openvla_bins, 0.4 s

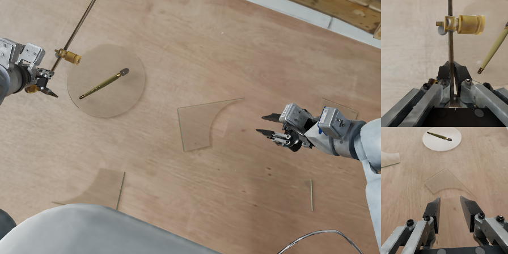R 168 -6 1025, -62 -13 77, 44 -87 21, 32. L -372 -144 1176, 19 -19 96, 92 38 -11, 7. Camera 1199, 0 -25 -97

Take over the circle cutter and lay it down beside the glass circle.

128 128 128 128 128 128 81 90 120 139 127 120 95 0
